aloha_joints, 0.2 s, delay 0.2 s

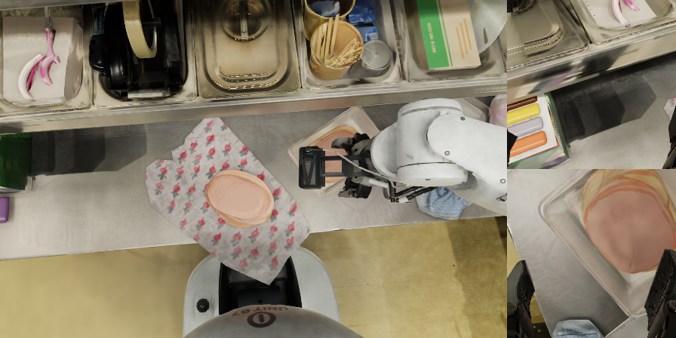R joints -139 32 149 -122 7 -24 69, 334 -184 116, 4 20 -98, 99 -11 2, 91. L joints 92 -54 -154 -121 1 -29 -80, 356 455 307, 90 -35 -28, -36 -93 0, 120. Camera 241 0 762, 17 -2 -99, -9 -100 0
[1.600, -0.948, -2.683, -2.110, 0.022, -0.499, -1.400, 1.00, -2.420, 0.550, 2.605, -2.124, 0.119, -0.424, 1.203, 0.76]

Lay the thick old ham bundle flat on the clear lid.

[1.600, -0.948, -2.683, -2.110, 0.022, -0.499, -1.400, 1.00, -2.416, 0.978, 2.587, -1.968, 0.090, -0.656, 1.258, 0.75]
